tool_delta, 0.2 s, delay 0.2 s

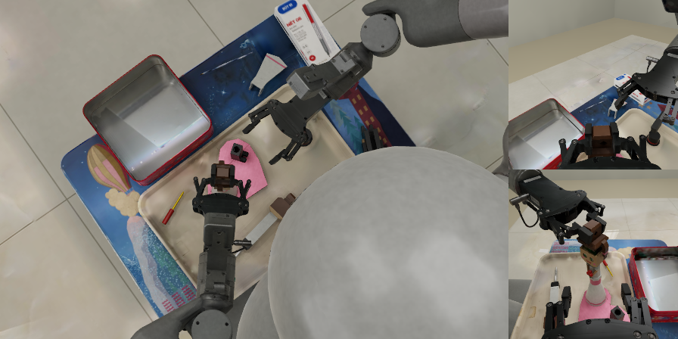R 17 1055 217, -72 34 -60, -64 0 77, 62. L -51 1021 155, 4 25 97, 100 3 -5, 23. Camera 1241, 0 99 16, 100 0 0

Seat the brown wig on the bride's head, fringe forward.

R500500500500500500501 L491501502500500500494
